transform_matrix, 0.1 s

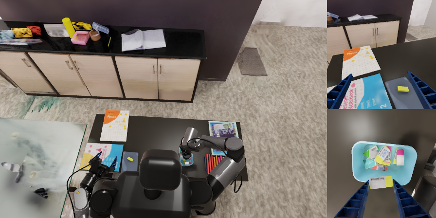R 319 -175 100, 3 1 -100, -97 -22 -3, 44. L 247 312 206, 93 -27 -26, -28 -96 1, 101. Camera -110 -42 1379, 53 1 -85, 5 -100 1
right matrix: 0.221 -0.975 0.033 0.319 -0.975 -0.220 0.012 -0.175 -0.004 -0.035 -0.999 0.100; gripper: 0.044
left matrix: 0.249 -0.276 0.928 0.247 -0.057 -0.961 -0.270 0.312 0.967 0.014 -0.255 0.206; gripper: 0.101

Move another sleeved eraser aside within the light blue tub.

right matrix: 0.177 -0.982 0.065 0.323 -0.984 -0.176 0.015 -0.173 -0.003 -0.067 -0.998 0.087; gripper: 0.004
